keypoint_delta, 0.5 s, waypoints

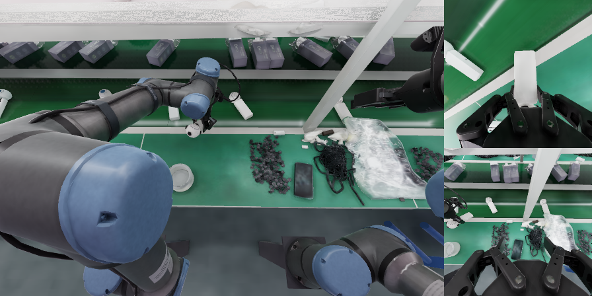R 364 351 291, 1 87 49, 100 -1 0, 88. L -110 682 447, -20 98 -7, 82 13 -56, 50. Camera 765, -1 90 44, 100 1 0

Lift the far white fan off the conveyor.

L482456338365443469447453439
